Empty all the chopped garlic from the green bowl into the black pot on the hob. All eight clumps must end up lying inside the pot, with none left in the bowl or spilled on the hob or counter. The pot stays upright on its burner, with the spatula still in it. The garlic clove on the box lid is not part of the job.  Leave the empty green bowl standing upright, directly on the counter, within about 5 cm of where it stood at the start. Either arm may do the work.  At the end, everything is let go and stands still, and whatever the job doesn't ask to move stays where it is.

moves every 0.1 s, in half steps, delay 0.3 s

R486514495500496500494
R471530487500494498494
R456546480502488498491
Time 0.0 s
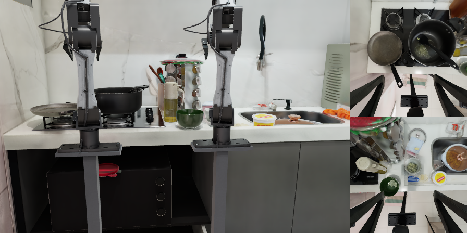C512 R542506569494587550599500512098 L406509552493588546599500515098

R446544477508484497494
R450534481514486497500
R451536487516484498493
R451540491516484498493
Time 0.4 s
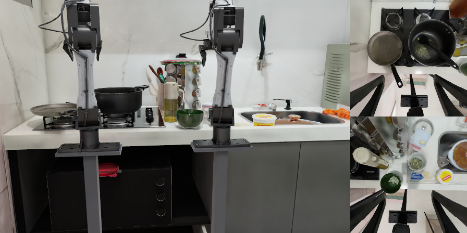C512 R537515566492589544598500518089 L406509552493588546599500515098

R450542493516482498500
R450542495516480498493
R450542495516480498494
R452542495516480498500
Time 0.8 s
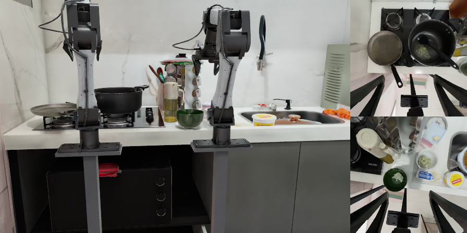C512 R528525561488589543596498530081 L406509552493588546599500515098

R452544495516478498493
R452546497516478500493
R452544497516478500500
R452546499516478500494
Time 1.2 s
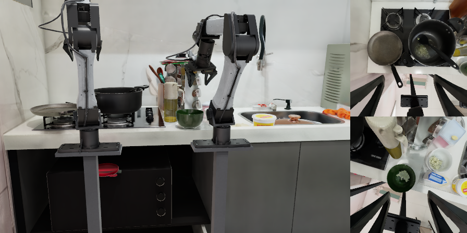C512 R520535557484589542590496543073 L406509552493588546599500515098

R452546499516480502494
R456542502516482502500
R467522507516488504500
R471514511516492506493
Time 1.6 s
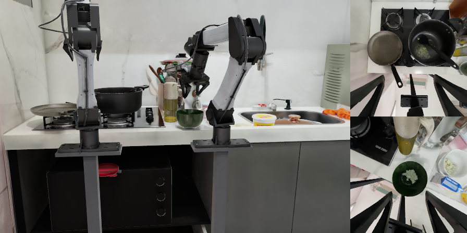C512 R513546553481590540583493555064 L406509552493588546599500515098

R473512511516494506494
R473516505514494503500
R478514504512496503500
R481508508512498505500
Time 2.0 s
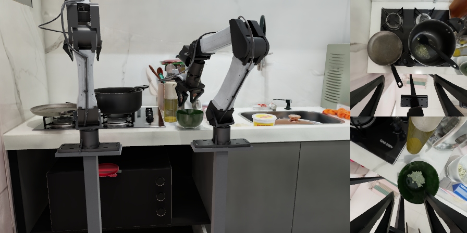C512 R508554552478589540578491562058 L406509552493588546599500515098

R483506508510500505500
R485506509510500505500
R483506506508498505500
R485508505508500503500
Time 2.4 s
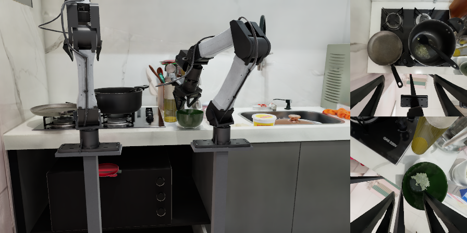C512 R505558551477588541575490565057 L406509552493588546599500515098

R485506505506500503500
R489504505506500503500
R493502507
R495500508
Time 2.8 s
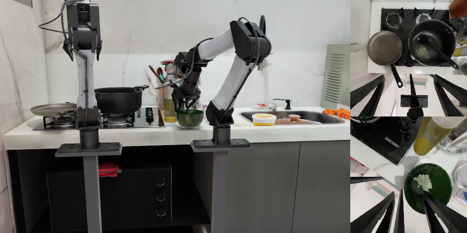C512 R504559550475588542574489566057 L406509552493588546599500515098

R495500508
R495498506
R497500506
R498500504
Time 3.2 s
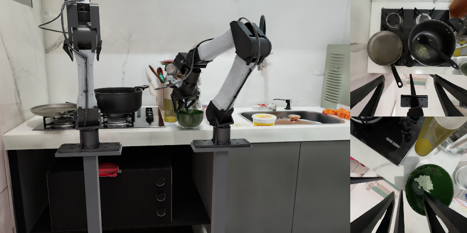C512 R503560550475587542574489566057 L406509552493588546599500515098

hold
hold
hold
hold
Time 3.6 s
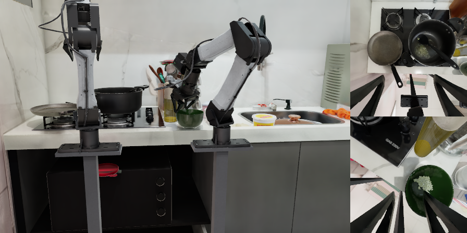C512 R503560551475587543574489566057 L406509552493588546599500515098

hold
R495518510
R492536519
R490550521
R490548523
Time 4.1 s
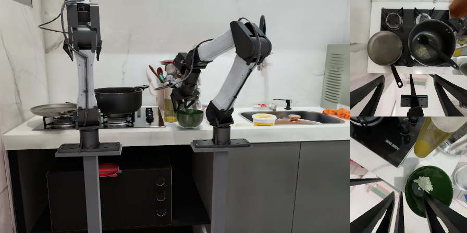C512 R503560551475586544575489566057 L406509552493588546599500515098

R488530521504500504500
R490518521506498505500
R492504517506498505500
R495500512
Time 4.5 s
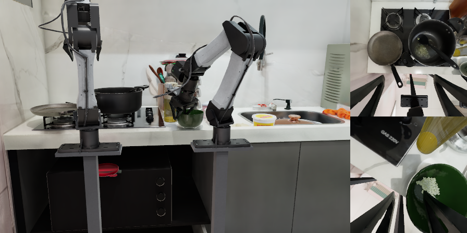C512 R502569552476588541574489566057 L406509552493588546599500515098

R497498508
R500500504
hold
hold
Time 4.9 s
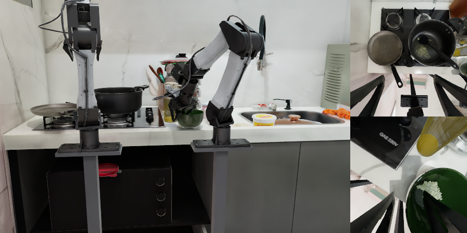C512 R501570554475586544575489565057 L406509552493588546599500515098

R502502500498498500460
R500502500500498500460
R500502500500498500463
R498502500500498500483
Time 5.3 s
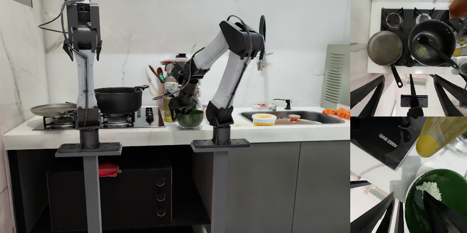C512 R501570555475586544575489565047 L406509552493588546599500515098

R498500500500498500492
R498500500500500500492
R498500500500500500492
R500480496
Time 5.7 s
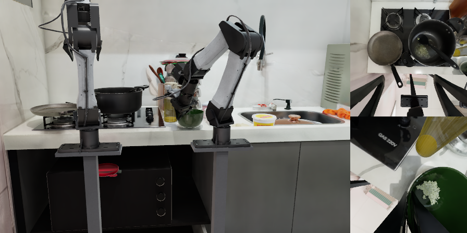C512 R501570555475586544575488565009 L406509552493588546599500515098

R501460494
R501420490
R501382490
R496348496506502505492
R496336498507502507492
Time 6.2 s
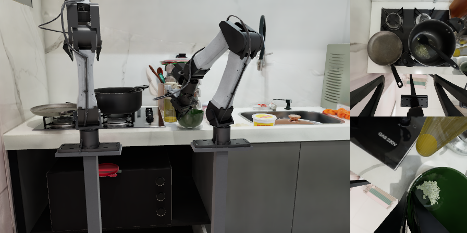C512 R501570554476587542574489566009 L406509552493588546599500515098

R501384490506502503492
R508434485
R510470481
R509472489
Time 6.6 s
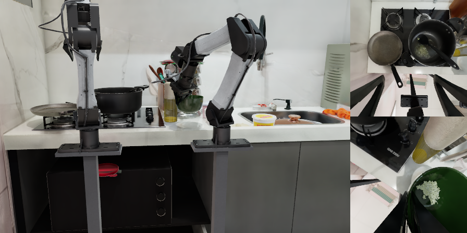C512 R500551555474586543574489566009 L406509552493588546599500515098

R504466498506504505492
R500464504508504505492
R497462506510502505492
R497468508510502505492
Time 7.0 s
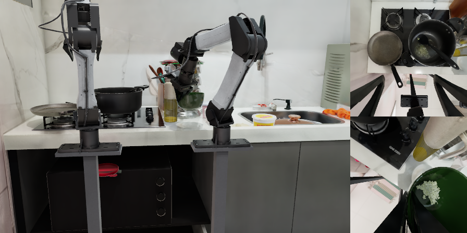C512 R501550552476589540574490567009 L406509552493588546599500515098

R499482506508502503492
R504494504
R504500504
R502502504
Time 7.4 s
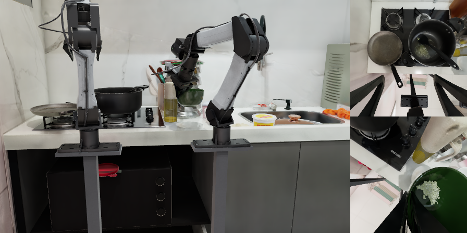C512 R501546552474587543574490566009 L406509552493588546599500515098

hold
hold
hold
hold
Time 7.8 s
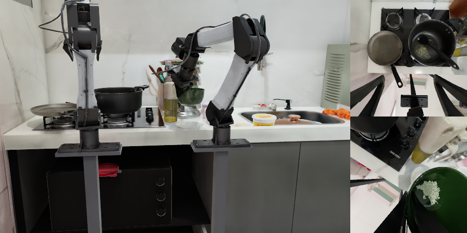C512 R501545552475586544575489565009 L406509552493588546599500515098

R488470503498508502492
R478440502498516502492
R451410505493526507492
R437402508489536511492
R427418509479542514492
